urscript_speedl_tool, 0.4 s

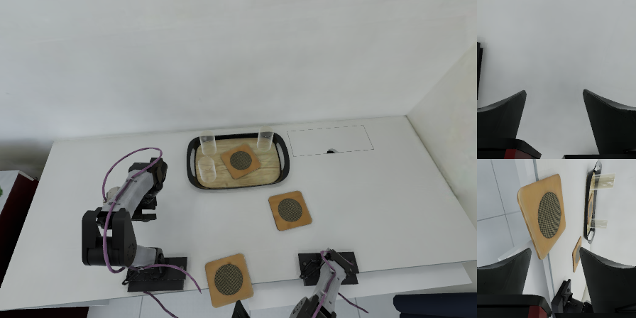R 7 898 -33, -44 40 81, 2 -89 45, 73. L -346 871 293, -59 79 -18, -29 1 96, 86. Camera 962, 1 86 51, 100 -1 0

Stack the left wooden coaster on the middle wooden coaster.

speedl(in_tool([-0.038, -0.093, 0.048, -0.09, 0.15, -0.27]), a=5) # right
rq_move(39) # right
speedl(in_tool([0.000, 0.000, 0.000, 0.00, 0.00, 0.00]), a=5) # left
rq_move(1) # left
